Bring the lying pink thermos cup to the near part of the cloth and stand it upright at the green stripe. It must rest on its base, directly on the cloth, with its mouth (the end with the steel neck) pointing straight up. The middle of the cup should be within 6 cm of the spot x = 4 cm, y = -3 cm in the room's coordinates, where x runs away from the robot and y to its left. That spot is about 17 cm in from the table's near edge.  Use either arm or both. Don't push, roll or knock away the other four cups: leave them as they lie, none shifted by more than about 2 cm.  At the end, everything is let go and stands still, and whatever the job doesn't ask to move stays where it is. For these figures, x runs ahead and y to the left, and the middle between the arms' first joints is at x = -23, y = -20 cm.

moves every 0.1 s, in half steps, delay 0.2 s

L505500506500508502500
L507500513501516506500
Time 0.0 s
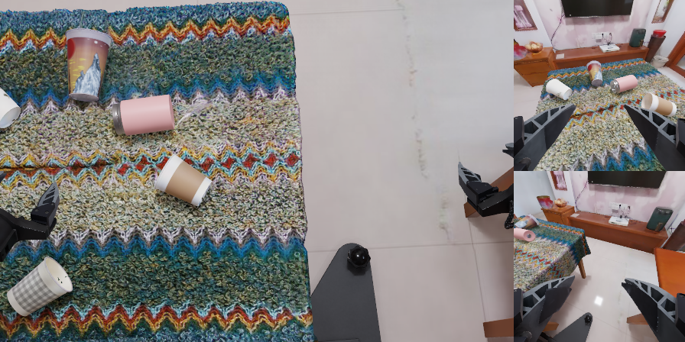C573 R591728329467558574591500541079e576714217 L411728320516557581598501479079e426716198

L513504529501526508500
L520506540501532510500
L523510546503536512500
L523512548503536512500
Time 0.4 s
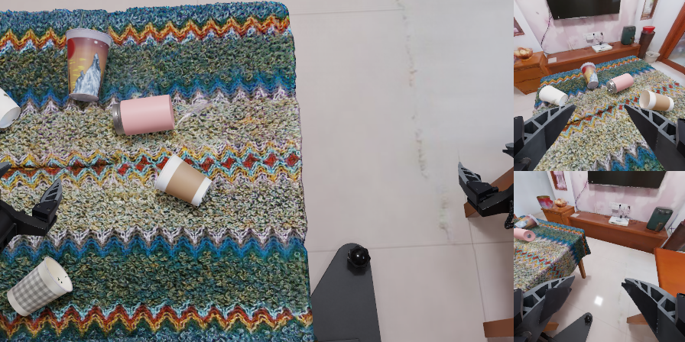C573 R591728329467558574591500541079e576714217 L414729325526558577593507463079e418715202

L521516548501536512500
L521516548501536512500
L519520546501536512500
L519522546501536512500
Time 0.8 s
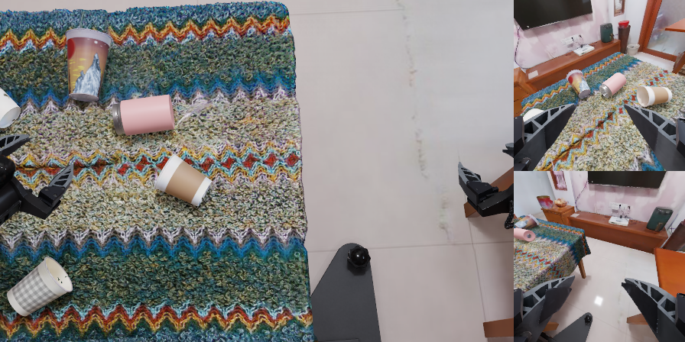C573 R591728329467558574591500541079e576714217 L419731334541559570579516441079e405712213

L519526546501536512500
L519526544501536512500
L518528542501534512500
L518530542501534514500
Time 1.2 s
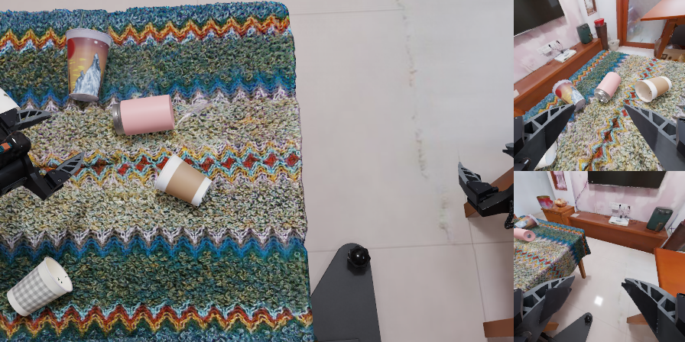C573 R591728329467558574591500541079e576714217 L423736343553562558559523422079e397708227

L520532538501534512500
L517526532501530510500
L510520523499520508500
L512518517501518506500
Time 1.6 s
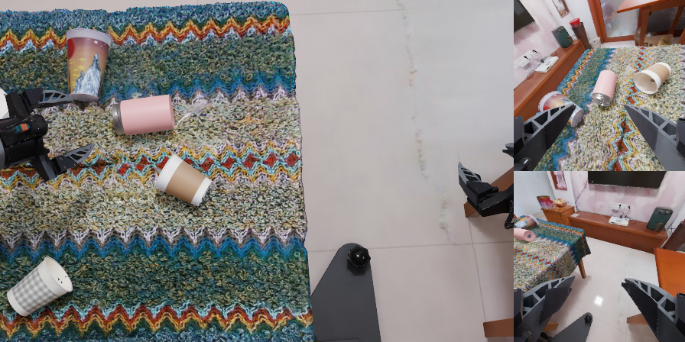C573 R591728329467558574591500541079e576714217 L427742350560566545536528411079e395705241

L514516515501518506500
L511516511500514504500e495482531
L509510511500512504500e490482523
L503512506499510506500
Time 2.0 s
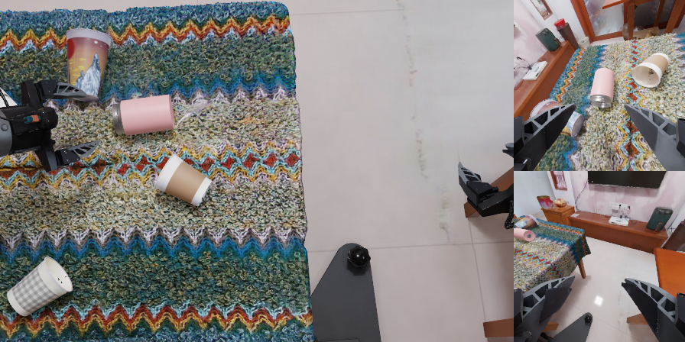C573 R591728329467558574591500541079e576714217 L430745353563568538524530408079e396703248

L505508506500508504500
L505508506500508502500
L504508504500510502500
L505508506500510504500e494484519
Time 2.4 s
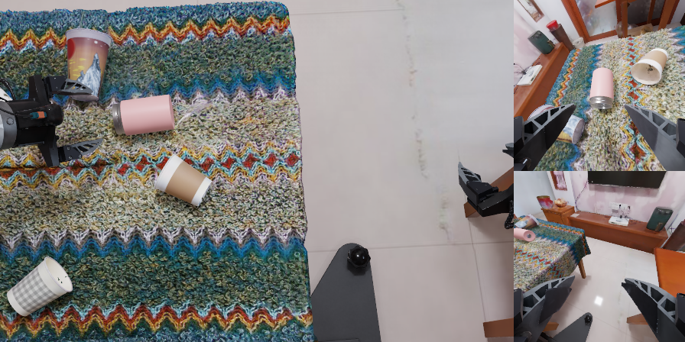C573 R591728329467558574591500541079e576714217 L431747354563570534518530406079e395701252

L504506504500508504500e491484513
hold
hold
hold
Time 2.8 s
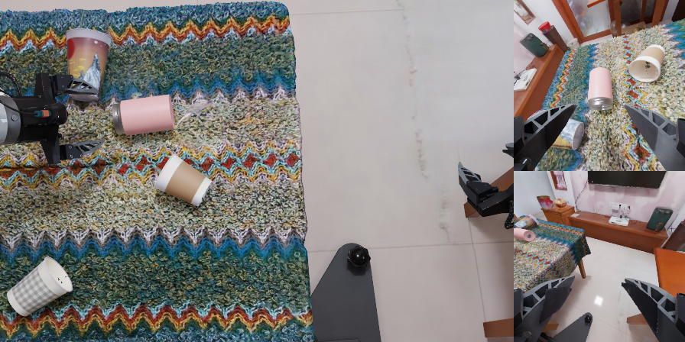C573 R591728329467558574591500541079e576714217 L432748354563571531512531406079e395700255

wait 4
L521520508499500494500
L542540516501500490500
L537534508499500492500
L529532509500500496500
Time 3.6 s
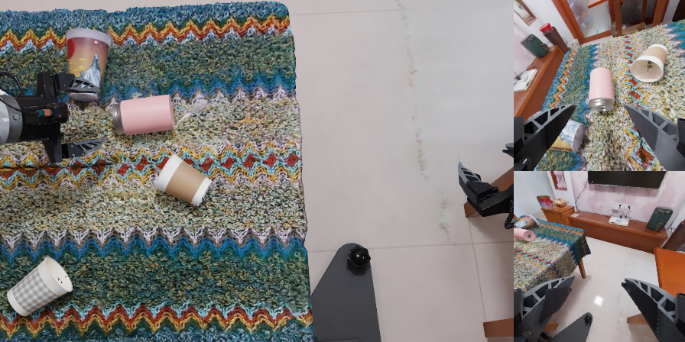C573 R591728329467558574591500541079e576714217 L436751356566568532513531406079e397701256

L528536515500500496500
L536540514
L519522508
L515516507
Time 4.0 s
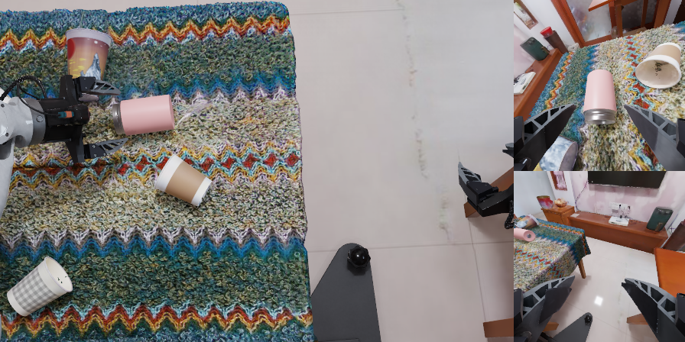C573 R591728329467558574591500541079e576714217 L441758358568566531514530406079e401703259

L515520509
L519522508
L515516507
L511512505
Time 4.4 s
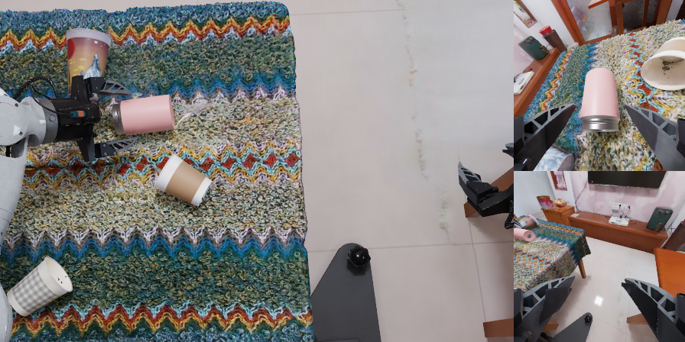C573 R591728329467558574591500541079e576714217 L444762360568566531514530406079e404704261

L509510505
L508510503
L508508503
L508510503
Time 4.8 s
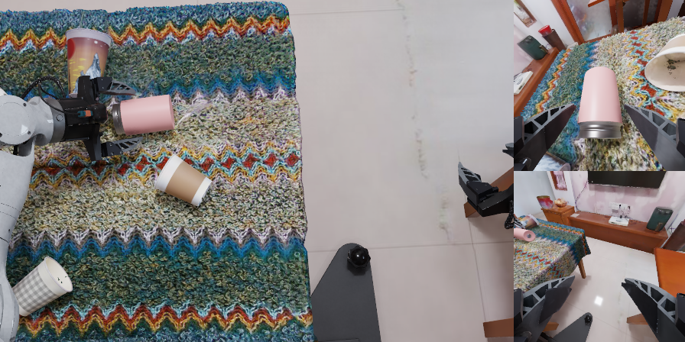C573 R591728329467558574591500541079e576714217 L446764361568566531514530406079e406704263

L508510503
L506506503
L504502502502500500466
L502500502502500500466
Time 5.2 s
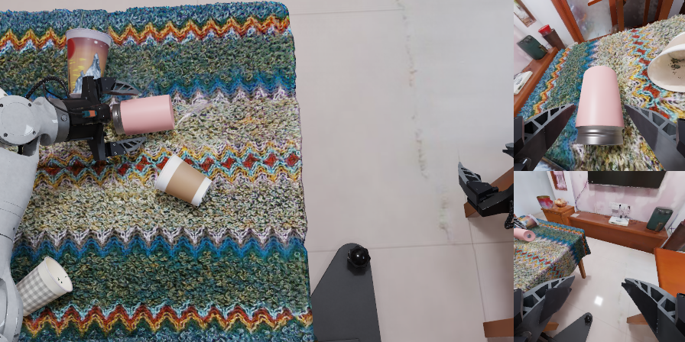C573 R591728329467558574591500541079e576714217 L447765361568566531514530406079e407704264

L502502498500502500479
L502502498500502500479
L502502498498500500479
hold
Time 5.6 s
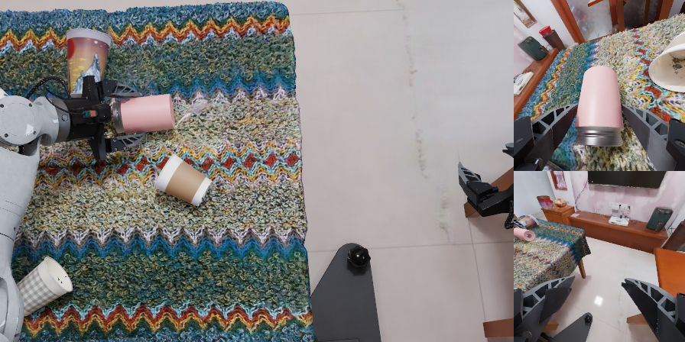C573 R591728329467558574591500541079e576714217 L447765362568566532514531406066e407704264

hold
hold
hold
hold
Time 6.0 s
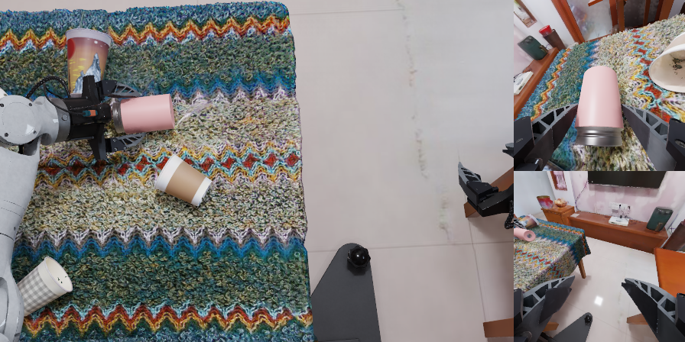C573 R591728329467558574591500541079e576714217 L447765362568566531514530406066e406704263

L502476500504504502490
L500450500509508505490
L498416500517516510490
L498398498524522514490
L497406490526526515490
L498418484526526515490
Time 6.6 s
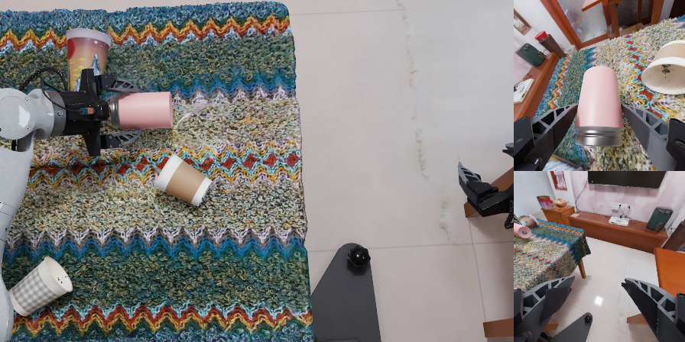C573 R591728329467558574591500541079e576714217 L447752360567568530501539408066e402702261

L498430476526526515490
L499438468528526515490
L498450460526526515490
L502452456526526515490
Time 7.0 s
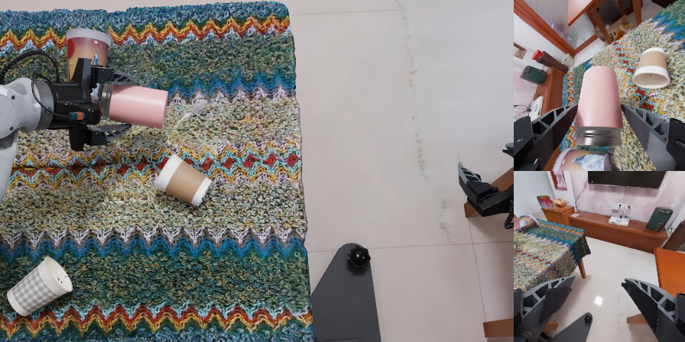C573 R591728329467558574591500541079e576714217 L447739355564571529479553418066e395698257

L501458452526526515490e456472458
L501462450526526515490e455468454
L500474444524526518490
L502478443526526515490
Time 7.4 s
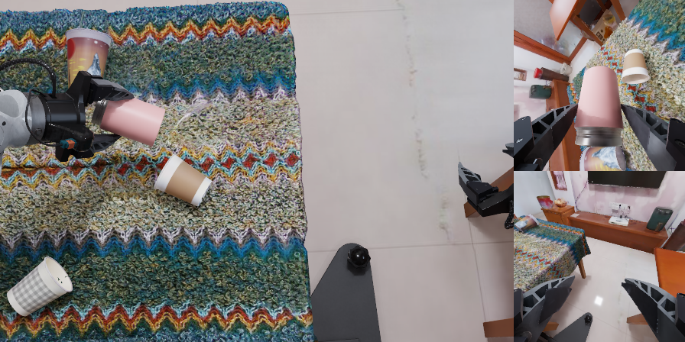C573 R591728329467558574591500541079e576714217 L447731345562573530458563434066e388694249

L502482441526526515490
L502488441524526516490
L502494439524526516490
L502496439524526516490
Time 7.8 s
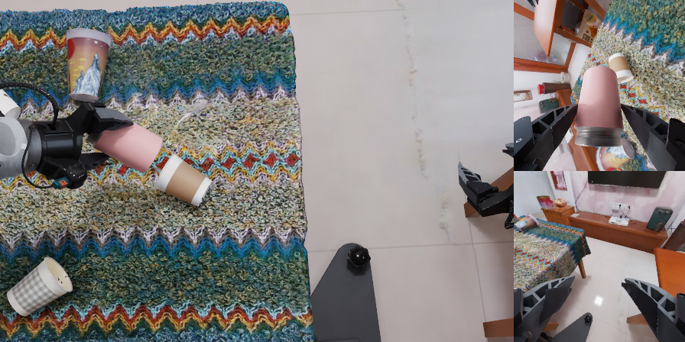C573 R591728329467558574591500541079e576714217 L447728334558575532439566456066e381687239

L503498435522528516490
L503498435522528516490
L503498435524526516490
L503498435522526516490e488450443
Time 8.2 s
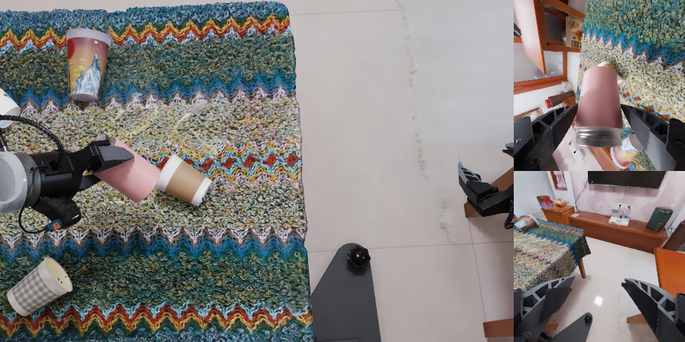C573 R591728329467558574591500541079e576714217 L446728323555576535425564480066e376679228

L505504435520528516490e505496435
L506506437522526514490
L506514439523526512490
L506518443523526512490e530520423
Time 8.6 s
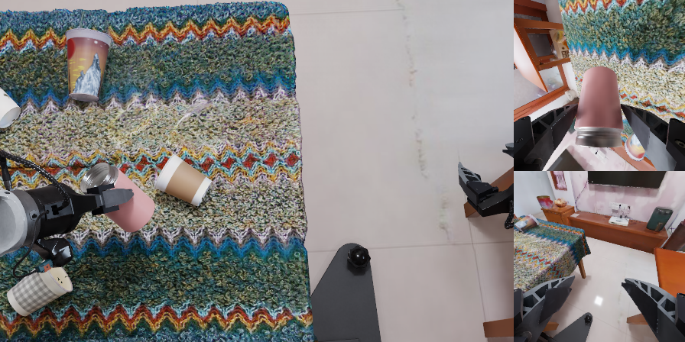C573 R591728329467558574591500541079e576714217 L446729310552577537416554506066e376675216

L506526445521524512490e519488434
L506534443520526514490
L506542445520526514490
L507542449522526514490e498448464
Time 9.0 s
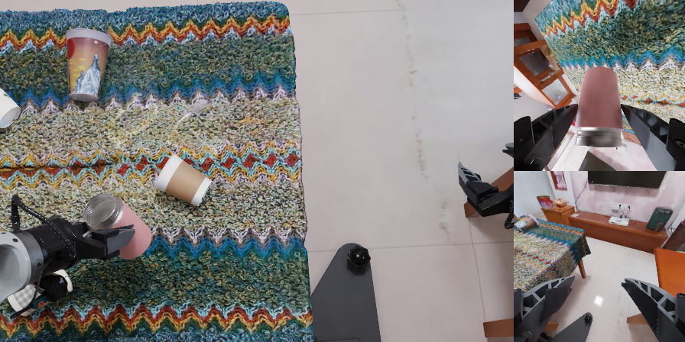C573 R591728329467558574591500541079e576714217 L446735300551576541414541531066e381677202

L507546453519526512490e492444479
L508548457518526514490
L505530473509516507490
L506528479509516505490
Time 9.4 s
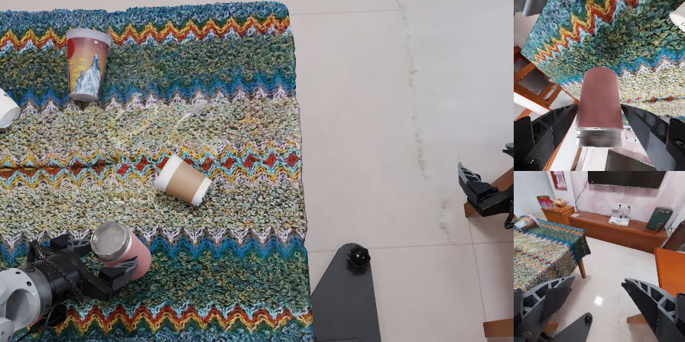C573 R591728329467558574591500541079e576714217 L446743293549574545418523552066e381670195

L501528490517518510490
L502530484511516509490
L505524487509514507490e500504500
L503520494511514507490e502510500
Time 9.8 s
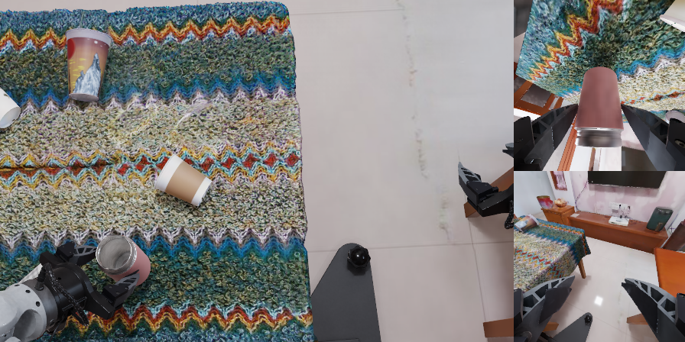C573 R591728329467558574591500541079e576714217 L446749290550573546423513562066e380668196

L504516500511512505490
L502512500509510505490
L502508500504508504490
L502508500504506502490
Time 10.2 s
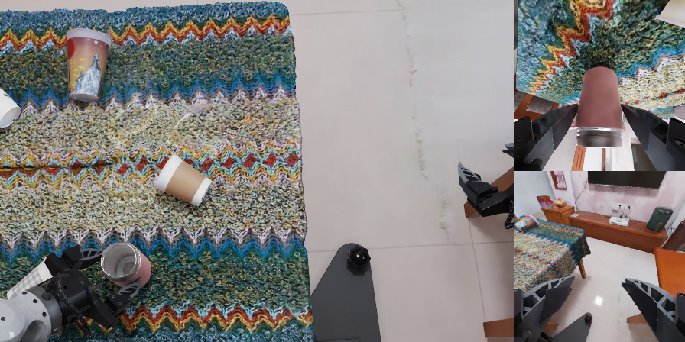C573 R591728329467558574591500541079e576714217 L447753289550573547428504569066e380668196

L502510502504506502490e502510500
L500510500504506504490e504512498
L502508502504504502490
L502504502
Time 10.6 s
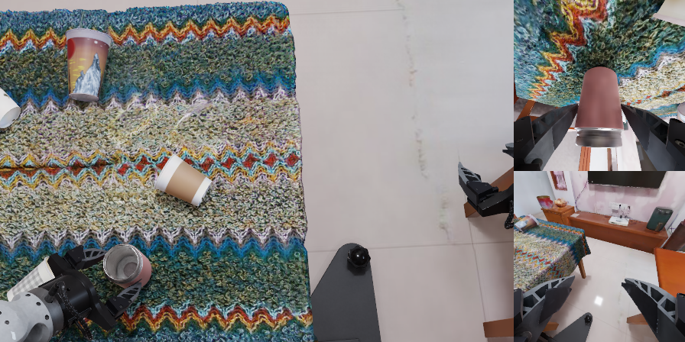C573 R591728329467558574591500541079e576714217 L447755289550572547431501572066e380669197

hold
hold
hold
hold
